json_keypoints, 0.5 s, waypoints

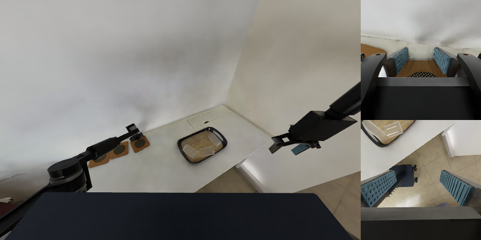R 334 -433 452, 1 3 -100, -5 -100 -3, 84. L 745 448 21, 55 41 -73, 60 -80 0, 55. Base. Camera 109 -2 844, 74 0 -68, 0 -100 0
{"right": {"points": [333.2, -437.3, 571.6, 337.0, -381.2, 453.4, 331.9, -485.5, 449.9]}, "left": {"points": [679.4, 399.2, 108.8, 767.7, 418.4, 21.3, 722.7, 478.5, 21.3]}, "base": [0.0, 0.0, 0.000]}

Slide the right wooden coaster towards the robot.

{"right": {"points": [333.2, -437.3, 571.6, 337.0, -381.3, 453.4, 331.8, -485.5, 450.0]}, "left": {"points": [633.2, 366.1, 112.8, 715.6, 379.2, 19.0, 672.5, 439.3, 18.6]}, "base": [0.0, -0.1, 0.000]}
